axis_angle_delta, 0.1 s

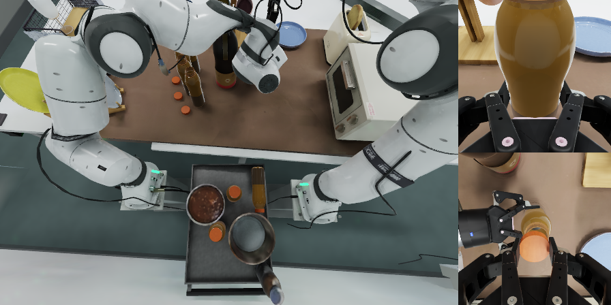R 588 -116 238, 3 4 -100, 100 -1 3, 42. L 595 -116 90, 90 0 -44, 0 -100 0, 60. Camera -119 -9 702, 32 2 -95, 7 -100 0

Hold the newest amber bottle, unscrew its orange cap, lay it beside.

right position: 0.6 0.1 -0.3; rotation: -0.87 -0.23 0.44 0.7; gripper: 0.2
left position: 0.0 0.0 0.0; rotation: 0.73 0.13 -0.67 0.1; gripper: 2.0
